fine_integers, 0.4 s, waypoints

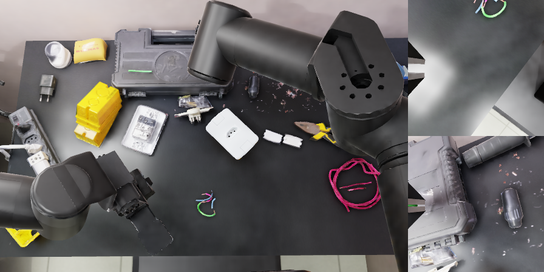R 563 -14 93, 23 9 -97, -93 30 -20, 2. L 236 150 95, 0 1 -100, -58 81 0, 11. Camera 150 6 862, 28 0 -96, -1 -100 0
56266,-1443,9294,-17258,23243,-964,235,23648,15023,9471,-9554,29873,94,1102

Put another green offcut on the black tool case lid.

56066,-1441,8494,-17619,22950,-1032,1734,24349,5215,7871,-17352,26191,36,1222
